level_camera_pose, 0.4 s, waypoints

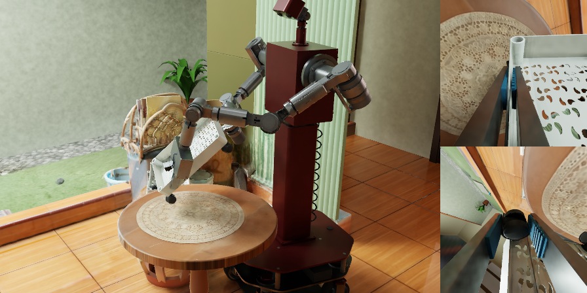R -208 730 1773, -84 53 -16, 45 49 -74, 34. L -168 723 1577, -26 94 20, -22 -27 94, 4. Camera 847, 0 34 94, 100 0 0
R448682693416553484545549426034 L458681644474594520478473594004

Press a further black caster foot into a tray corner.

R447681692416552483545549426000 L459681645474594520478474594000
